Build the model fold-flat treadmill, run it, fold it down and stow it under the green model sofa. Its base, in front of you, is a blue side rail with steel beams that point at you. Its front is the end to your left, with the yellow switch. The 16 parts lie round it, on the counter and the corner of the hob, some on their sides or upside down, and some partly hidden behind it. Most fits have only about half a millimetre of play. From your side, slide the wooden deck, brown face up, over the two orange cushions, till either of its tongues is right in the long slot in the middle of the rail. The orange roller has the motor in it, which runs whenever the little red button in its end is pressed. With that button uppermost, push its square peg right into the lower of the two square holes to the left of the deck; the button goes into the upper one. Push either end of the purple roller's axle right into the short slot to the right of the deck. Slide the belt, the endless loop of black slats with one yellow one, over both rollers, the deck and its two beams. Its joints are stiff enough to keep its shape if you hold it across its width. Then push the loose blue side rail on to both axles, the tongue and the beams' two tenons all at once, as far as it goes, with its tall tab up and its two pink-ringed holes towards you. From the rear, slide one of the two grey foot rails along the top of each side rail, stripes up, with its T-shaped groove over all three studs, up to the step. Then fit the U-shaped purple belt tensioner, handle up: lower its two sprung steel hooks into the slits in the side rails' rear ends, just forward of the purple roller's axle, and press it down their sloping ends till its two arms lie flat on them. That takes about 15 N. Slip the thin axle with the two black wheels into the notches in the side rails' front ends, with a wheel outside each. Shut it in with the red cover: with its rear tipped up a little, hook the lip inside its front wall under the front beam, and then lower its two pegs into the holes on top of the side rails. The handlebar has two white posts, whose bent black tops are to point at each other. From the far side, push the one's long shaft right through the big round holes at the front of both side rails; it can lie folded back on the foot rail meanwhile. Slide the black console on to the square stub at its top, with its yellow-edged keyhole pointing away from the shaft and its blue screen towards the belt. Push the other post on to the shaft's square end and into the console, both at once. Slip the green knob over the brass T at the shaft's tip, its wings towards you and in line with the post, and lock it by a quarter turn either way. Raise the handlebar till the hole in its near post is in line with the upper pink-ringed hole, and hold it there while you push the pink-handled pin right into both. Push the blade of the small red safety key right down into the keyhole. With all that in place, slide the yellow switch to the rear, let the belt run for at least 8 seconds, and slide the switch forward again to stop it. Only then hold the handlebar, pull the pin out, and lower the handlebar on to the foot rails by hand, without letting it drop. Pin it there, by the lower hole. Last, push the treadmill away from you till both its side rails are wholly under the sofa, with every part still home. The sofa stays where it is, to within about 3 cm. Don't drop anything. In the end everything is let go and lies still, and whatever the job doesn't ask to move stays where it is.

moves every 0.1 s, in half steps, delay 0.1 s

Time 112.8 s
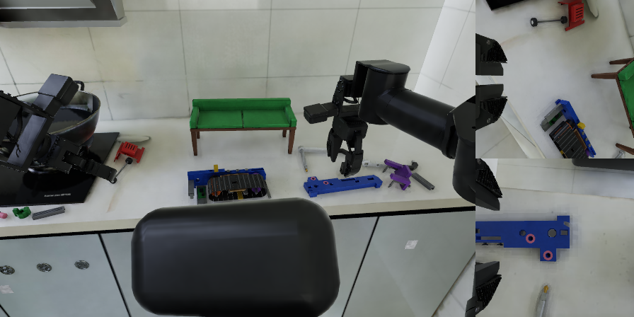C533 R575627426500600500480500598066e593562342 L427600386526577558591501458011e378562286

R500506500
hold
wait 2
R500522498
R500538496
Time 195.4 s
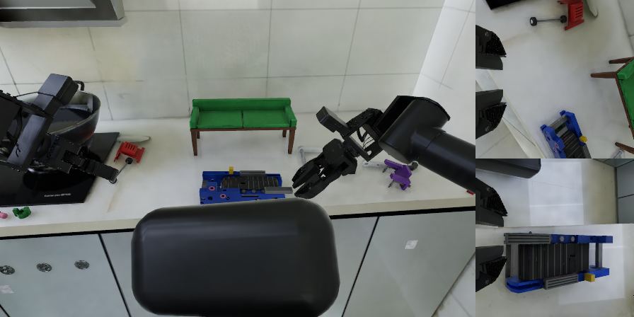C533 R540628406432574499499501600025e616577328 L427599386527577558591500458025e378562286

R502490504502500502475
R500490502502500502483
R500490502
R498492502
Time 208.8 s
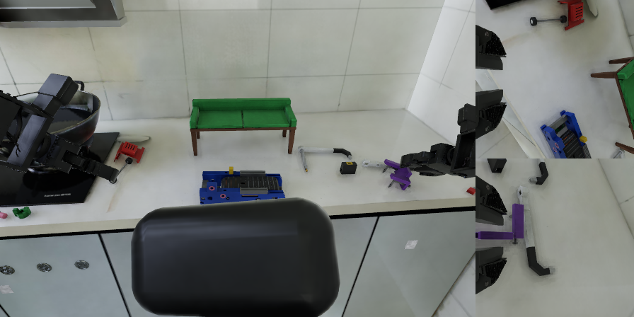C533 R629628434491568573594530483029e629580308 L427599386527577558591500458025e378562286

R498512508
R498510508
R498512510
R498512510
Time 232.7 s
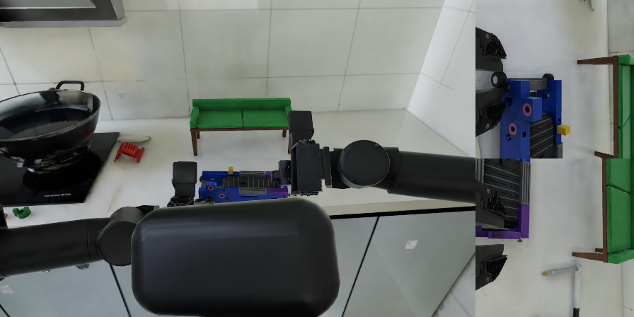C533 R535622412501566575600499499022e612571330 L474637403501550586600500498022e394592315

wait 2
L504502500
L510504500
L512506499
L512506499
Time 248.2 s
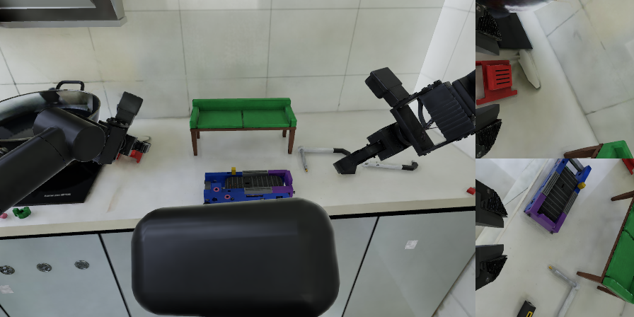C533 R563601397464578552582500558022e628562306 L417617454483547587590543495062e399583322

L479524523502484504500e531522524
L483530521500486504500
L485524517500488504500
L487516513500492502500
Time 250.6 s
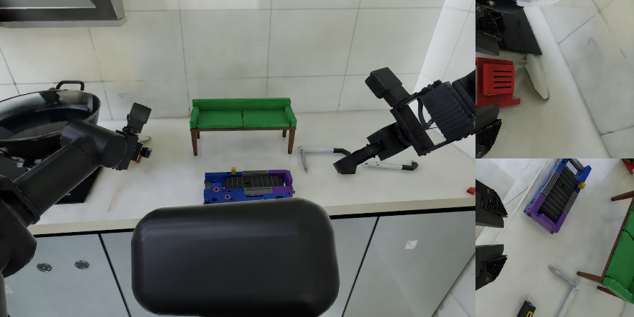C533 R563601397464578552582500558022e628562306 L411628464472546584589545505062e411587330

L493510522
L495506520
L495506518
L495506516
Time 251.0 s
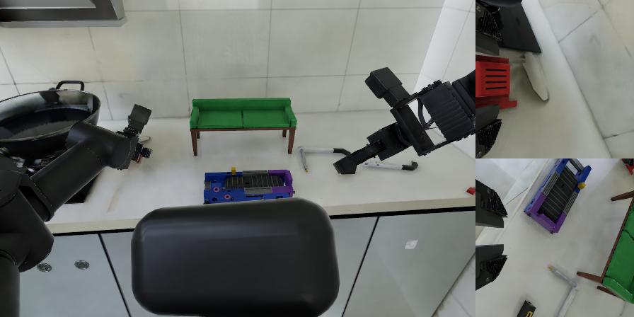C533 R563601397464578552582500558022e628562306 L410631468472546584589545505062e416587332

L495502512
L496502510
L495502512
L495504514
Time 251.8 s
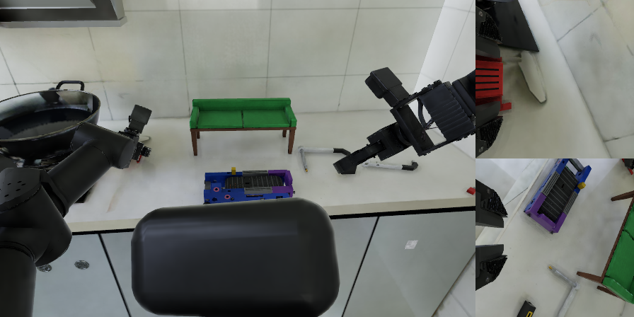C533 R563601397464578552582500558022e628562306 L408632471472545585589546505043e421587335

L502500500500500500460
L502500500500500500460
L502500500500500500460
hold
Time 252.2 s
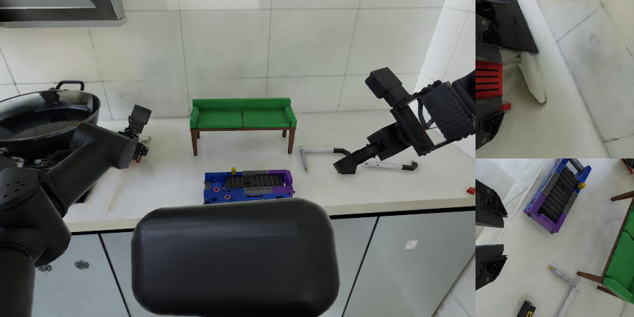C533 R563601397464578552582500558022e628562306 L408632471472545585589546505043e420587334

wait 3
L502474500
L502446498
L529422485503500488490
L551416470503500476490
L564438465503502476490
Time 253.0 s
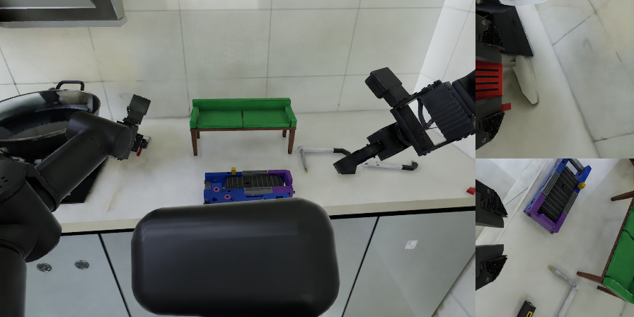C533 R563601397464578552582500558022e628562306 L414621467475547584592539506043e416584333

L562456465503502482490
L558476465501502484490
L560484463501502486490
L560484463501500486490
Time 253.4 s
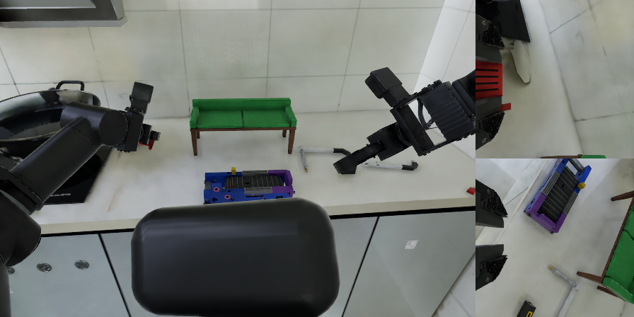C533 R563601397464578552582500558022e628562306 L425614460480548585596528506043e410584330

L562486463501502486490
L560488463501502488490e496532494
L560490461501500488490e498536494
L566494461501502486490
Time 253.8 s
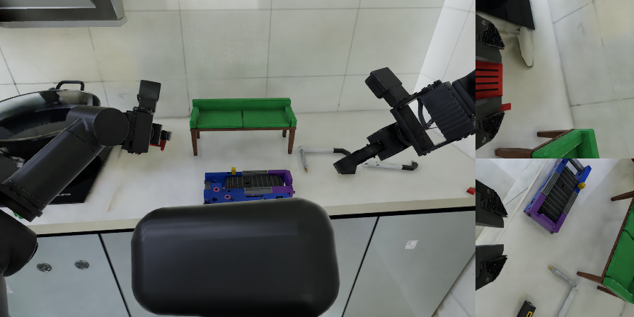C533 R563601397464578552582500558022e628562306 L437611452484549585598520507043e409589328

L568496461501502488490
L562496461501500488490
L562498461501502488490
L564498461501502488490
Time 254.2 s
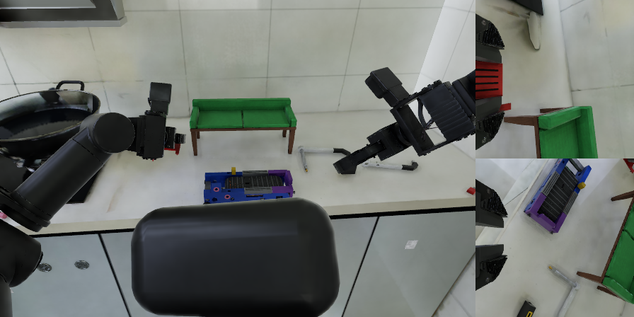C533 R563601397464578552582500558022e628562306 L449610445488550586599513506043e409594327

L566500459501502486490
L566502461501502486490
L562508461501502488490e516542495
L564510459501502486490e518546495
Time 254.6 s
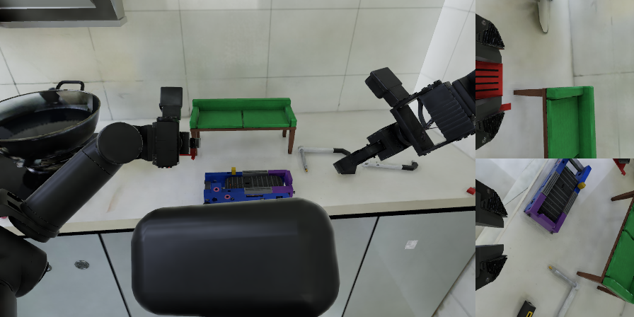C533 R563601397464578552582500558022e628562306 L461610437493550586600504506043e410600326

L564512457501502486490
L560516457501500484490
L556520459501500484490
L550522462501502486490
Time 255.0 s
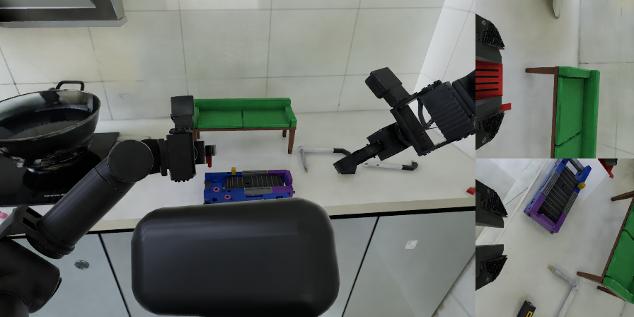C533 R563601397464578552582500558022e628562306 L473613428498550587600494506043e413608325

L533514476500502490490
L521516483500500492490
L515518485
L515522485500500496490
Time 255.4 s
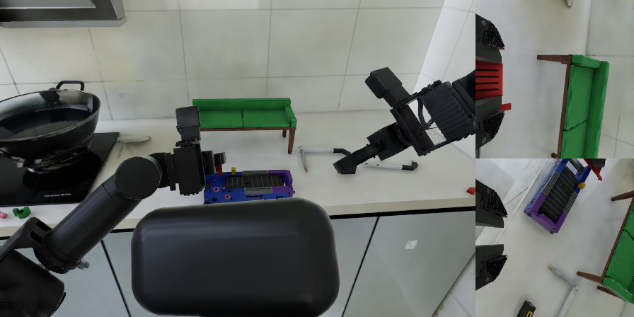C533 R563601397464578552582500558022e628562306 L478617424501550587599488506043e414613323

L515516487
L510514490
L506512492
L504512494
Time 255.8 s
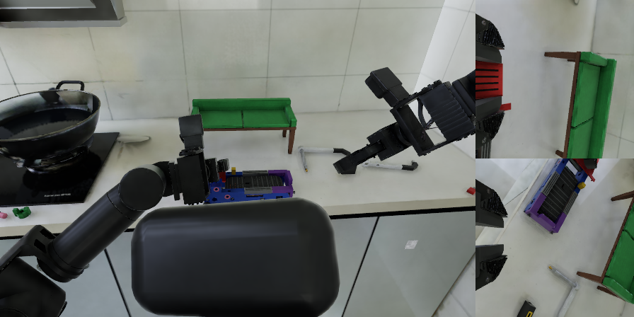C533 R563601397464578552582500558022e628562306 L480620422501550587599487506043e414615321

L502514494
L502514494
L500512496
L500506498e490496498
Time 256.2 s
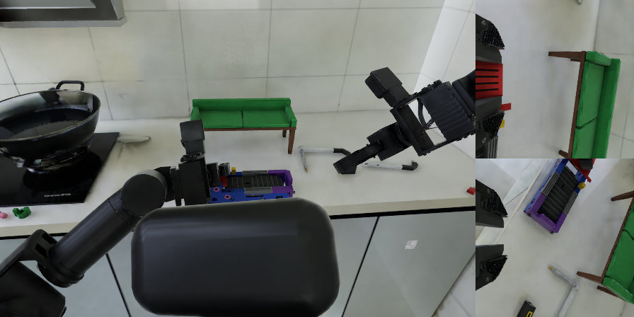C533 R563601397464578552582500558022e628562306 L481622421502550587599487506043e414617320

Le492492500
hold
L502496500
hold
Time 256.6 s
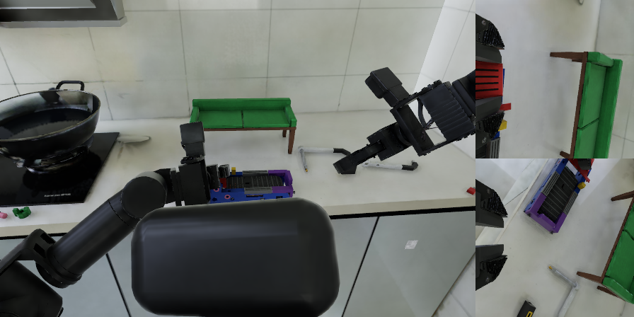C533 R563601397464578552582500558022e628562306 L480623421501550587599487506043e413616320

hold
hold
hold
L498502498498500498490
L496504496
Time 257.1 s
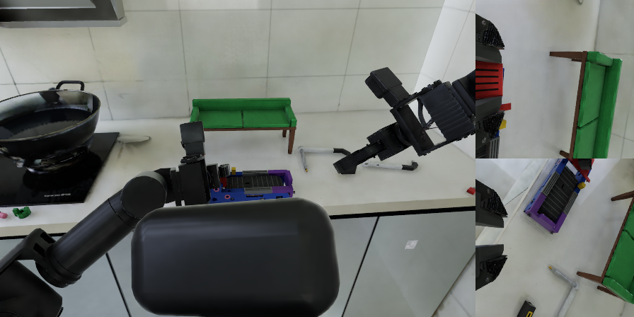C533 R563601397464578552582500558022e628562306 L481623421502550586599487506043e413616320

L496506496
L498510494
L504508496
L506506498
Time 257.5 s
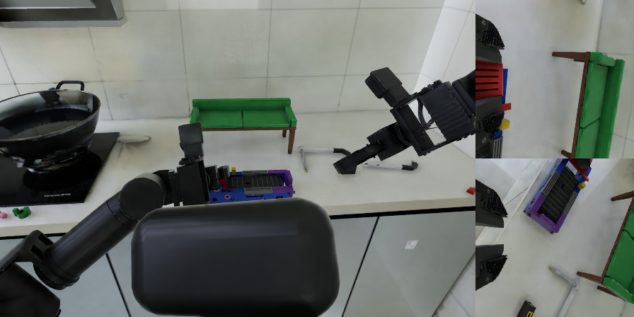C533 R563601397464578552582500558022e628562306 L480624420502550586599486506043e413616320

L510504500
L510504500
L506504500
hold
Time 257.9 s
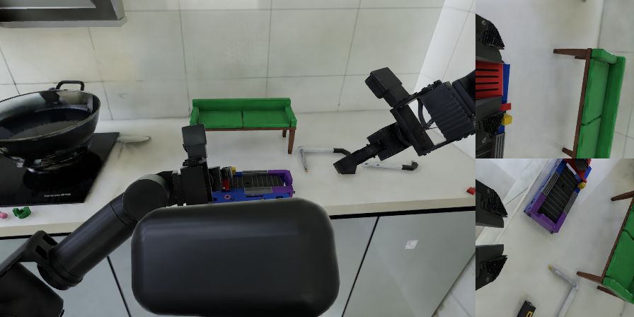C533 R563601397464578552582500558022e628562306 L482624419502550586599486505043e414617320

hold
hold
L498502502
L498502504
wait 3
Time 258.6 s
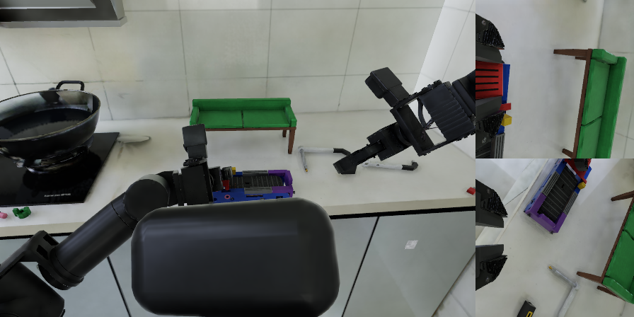C533 R563601397464578552582500558022e628562306 L482624420502551586599486506043e414617320

hold
L502500500500500504490
L504500500500500508490
L506500500500500510490
L506502500500502510490
L504504498499502512490
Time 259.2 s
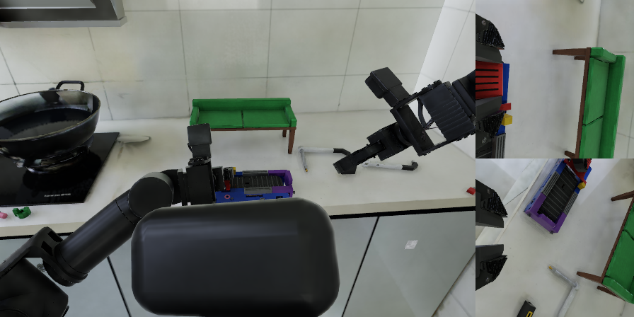C533 R563601397464578552582500558022e628562306 L483624420499551586599492506043e416616322

L504506498499500512490
L504506498500500510490
L502506498500500510490
L500504500500500506490
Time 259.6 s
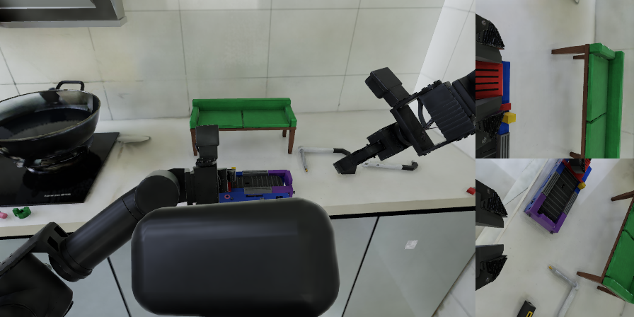C533 R563601397464578552582500558022e628562306 L484625420496550586600499505044e417615323

L500504500
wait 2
L498504498
hold
R517484511502512500500 L500502500498500502514
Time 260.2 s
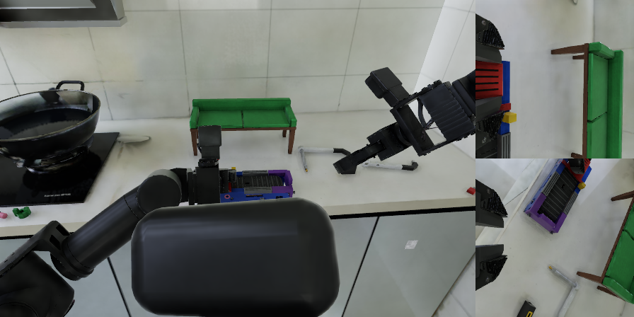C533 R563601397464578552582500558022e628562306 L484625420495550586600500506044e418615324

R535466522506524502500 L500502500498500502513
R544480542508526504500 L498498490500500500511
R545506554506524504500 L503490480500500498505
R547524556502524502500 L505486476
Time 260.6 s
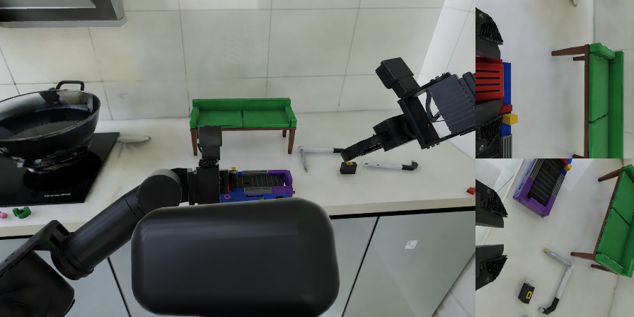C533 R571597404471574561590500544022e629562306 L483625418494551586600501506055e418614324

R528518535500514502500 L503490486
R524520535502510502506 L503486480
R530526547504512502506 L501482470
R535536556502516502505 L506476464e484488497
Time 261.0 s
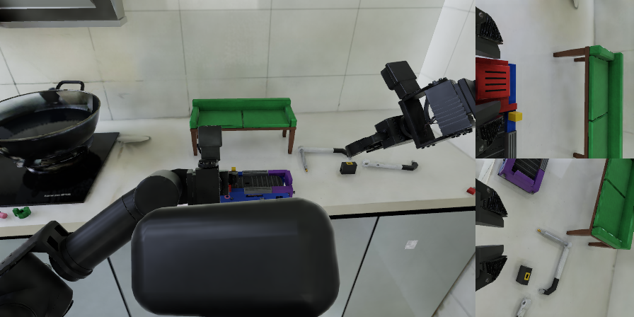C533 R577601413477572565594500534026e628563307 L484622414494551586600501506055e417614323

R522526535500510500500 L503484476e482484499
R522528535500510500500 L502490490
R528532549502512502500 L502496498
R533542556502514502500 L502496498
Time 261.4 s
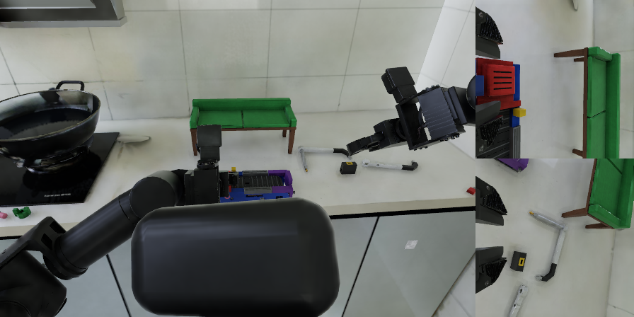C533 R582606423481571568596500526028e627565310 L484620412495551586600500506055e415612323

R522530535500510502500 L502496498
R520530535500510502500 Le488484501
R524532549502512502500 Le486482501
R531544556502514500500 L500496498
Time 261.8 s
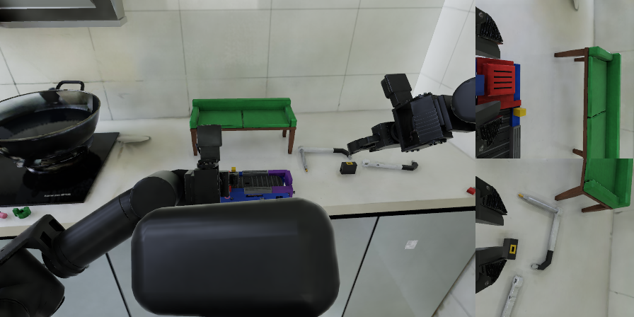C533 R587611432486569571598501519028e625566314 L484620412494551586600500506055e414611324

R522532535500510500500e491518520 L502498496
R520534535500510502500e489520521 L502498498
R522534549504512502500 L502498498
R525542555504514502500 L502498498e488482501
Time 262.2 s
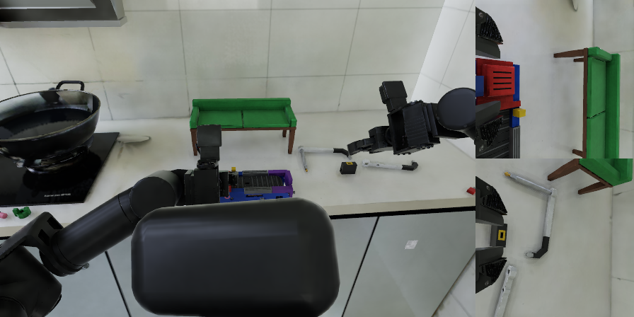C533 R591618441491568573599501511028e622569318 L484620412495551586600500506055e413610324

R518532533500510502500 L502498498e486480501
R517532531500510500500 L502494498
R516530537502512500500 L504496496
R514536535500510500500 L502498496
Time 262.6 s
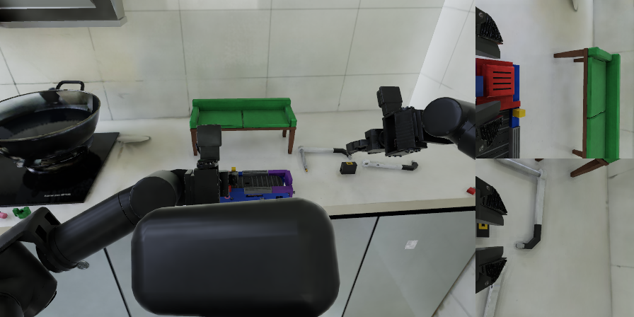C533 R594623449496567574600502504028e619571323 L484620412494551586600500506055e412608324

R515530529500508502500 L502498496
R513522523502508502500 Le488482501
R509518516 L502498498e488478501
R505518514 L502496498
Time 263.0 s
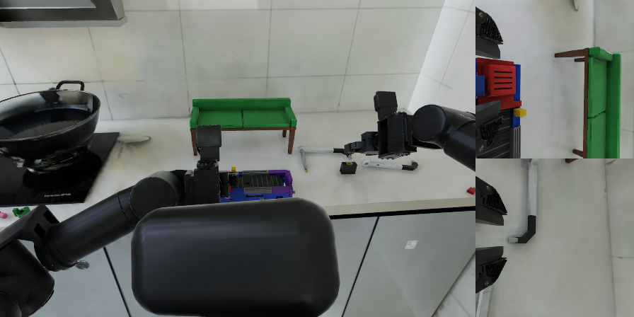C533 R596628454499566575600503499028e616572327 L484620412494551586600500506055e411606324

R503514512 L502496498
R506512510 L502498496
R506512510 L502496498
R504512510 L502498498e490482502
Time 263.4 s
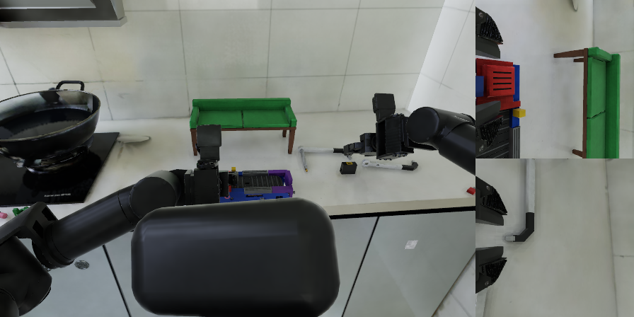C533 R597629456499566575600503499028e614573329 L484620412494551586600500506055e411605325

R504512508 L502498498e490480502
R504510506 L502496498
R504506502 L504498496
R502504500 L504498496
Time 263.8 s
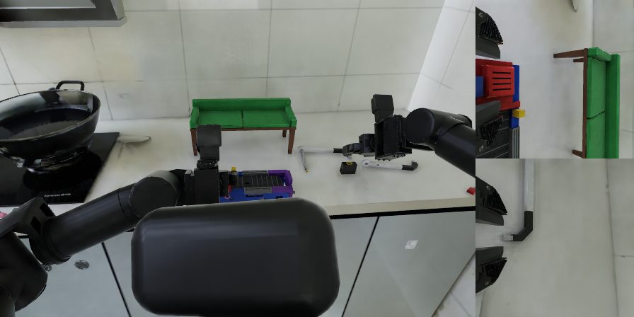C533 R597631457499566575600503499028e613573330 L484620412494551586600500506055e410603325

L504498496
L502498496
L502498496
hold
hold
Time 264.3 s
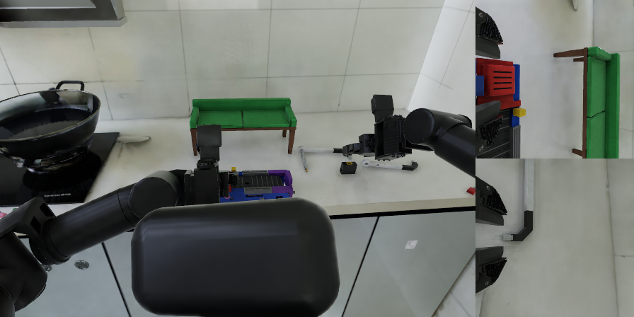C533 R597631457499566575600503499028e612574331 L484620411495551586600500506055e410603325

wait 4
R501512516500502500500
R501522528
R501524526
R507520520
R507516518
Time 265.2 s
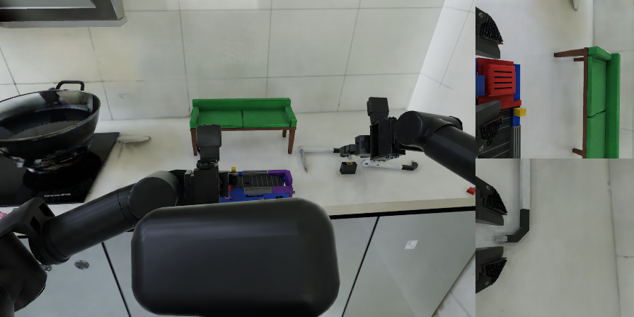C533 R597635463500566575600503498028e608575334 L484620411495551586600500506055e410603325

R503514516
R501510512
R504508508
R502508508
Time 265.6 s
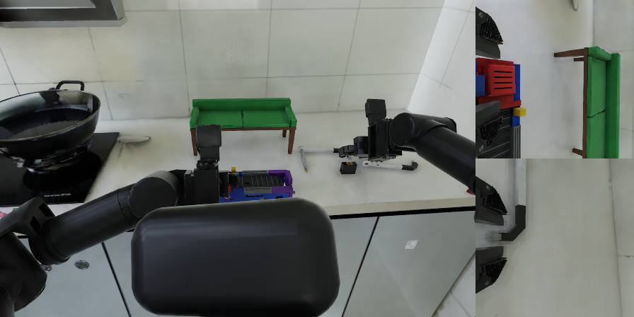C533 R597637465500566575600503498028e604576337 L484620411495551586600500506055e410603325

R502508510
R500508510
R502508508
R502504504500500500472
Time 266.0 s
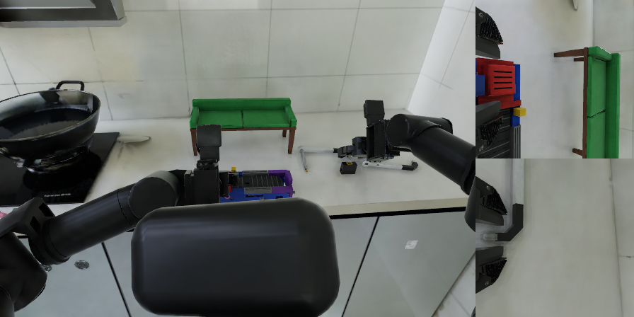C533 R597639467500566575600503498028e602577338 L484620411495551586600500506055e410603325

R502502500500500500472
R502500500500500500480
R500502498500500498489
R502502498500500498489
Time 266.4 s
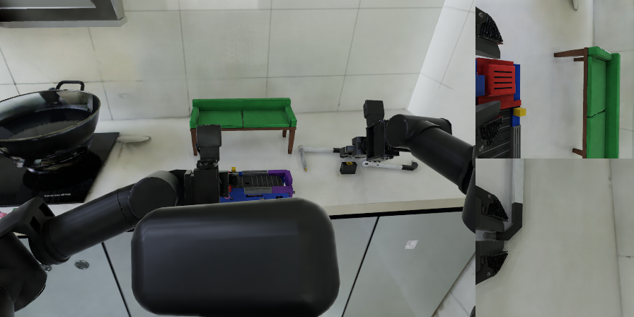C533 R597639467500566575600503498012e602577339 L484620411495551586600500506055e410603325

R500502498500500500489
hold
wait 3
R500474496 L496484494496516504500
R500444492 L493466488492530506500
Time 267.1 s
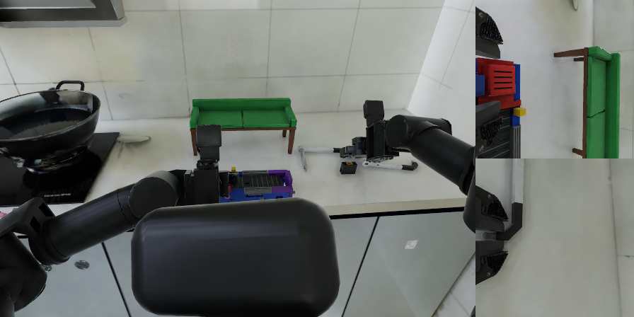C533 R597638467500566575600502497012e603576338 L485621410499553585600501500055e408601324

R497420488 L480460497496528506500
R493414484 L482472503496524506500
R491420478 L482488503494522508500
R493446488 L484490505496512504500
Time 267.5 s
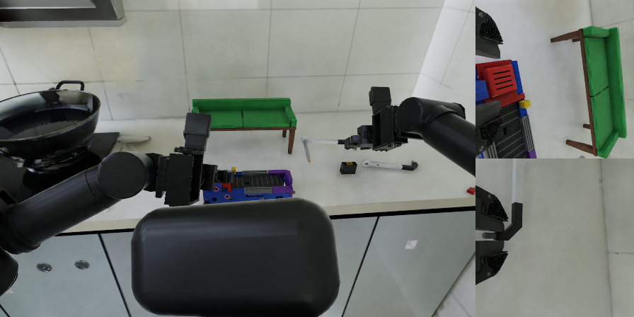C533 R598625462501567575600502497012e606570335 L483615409514557581598504480055e401593322

R489444487500498500490 L482492507496512504500
R489436479498498498490 L484496507494520506500
R487416479502498498490 L473492513494520506500
R491444488e508492490 L481492511498510504500
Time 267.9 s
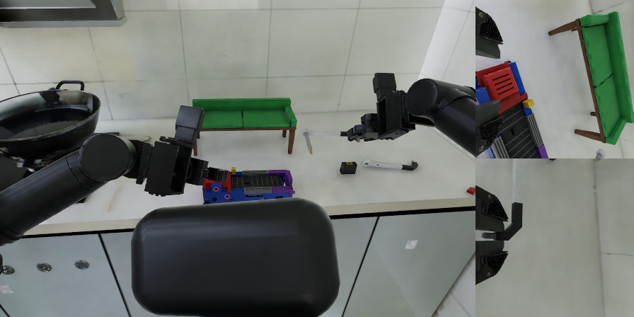C533 R597614459501567574600501497012e608566333 L480614410523561576594506467055e398589320

R487448485502498498490e506494492 L479496511498512504500
R481440479 L479500511494520504500
R477422477502498498490 L467496518494520506500
R485442487 L477494515498510504500
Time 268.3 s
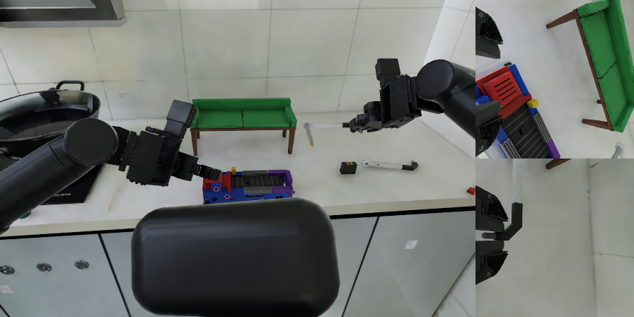C533 R594603454502567574600499498012e610563331 L477614411531564570589506455055e397585319

R483448487 L477498515498510506500
R479440479500500498490 L477506515494520506500
R471422477502498496490 L469504521494520506500
R479444487 L479502515496512504500
